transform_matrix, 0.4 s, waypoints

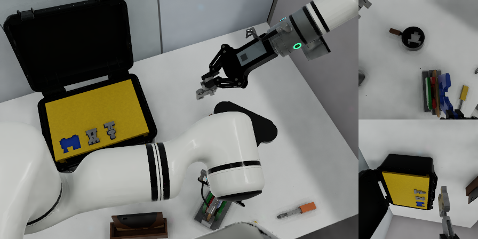R 418 -173 326, 14 79 -60, -98 2 -20, 8. L 230 -135 207, 12 -14 -98, -78 -62 0, 7. Camera 90 12 841, 45 -17 -88, -35 -94 0
right matrix: 0.142 -0.980 0.137 0.418 -0.619 0.020 0.785 -0.173 -0.773 -0.196 -0.604 0.326; gripper: 0.008
left matrix: 0.614 -0.781 0.115 0.230 -0.768 -0.624 -0.143 -0.135 0.184 -0.001 -0.983 0.207; gripper: 0.007

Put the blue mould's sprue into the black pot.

right matrix: 0.140 -0.980 0.138 0.418 -0.619 0.022 0.785 -0.173 -0.773 -0.196 -0.604 0.326; gripper: 0.000
left matrix: 0.615 -0.780 0.116 0.228 -0.767 -0.626 -0.141 -0.134 0.182 -0.002 -0.983 0.162; gripper: 0.000
